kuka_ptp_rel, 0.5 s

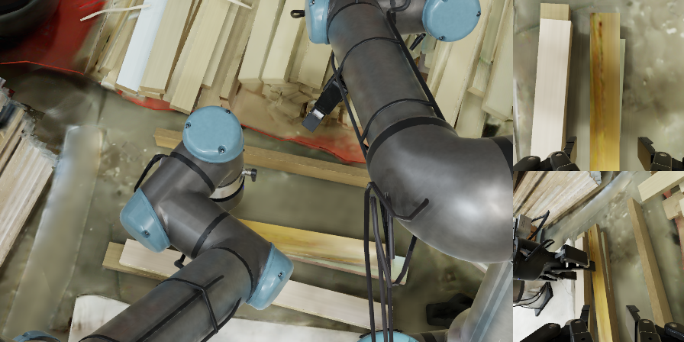R joints -99 -103 -105 -96 128 -246, 410 -210 185, -34 67 -66, 58 -41 -71, 42. L joints 37 -94 135 -131 -90 63, 327 -35 83, 0 0 -100, 90 -44 0, 68. Camera -106 28 1263, 39 -11 -92, -27 -96 0

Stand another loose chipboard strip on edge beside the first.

R: PTP_REL {A1 -0.06, A2 -0.07, A3 0.06, A4 0.09, A5 0.00, A6 -0.04}
L: PTP_REL {A1 -2.47, A2 7.08, A3 2.92, A4 -10.00, A5 -0.01, A6 -2.47}
L: GRIP(68.0)
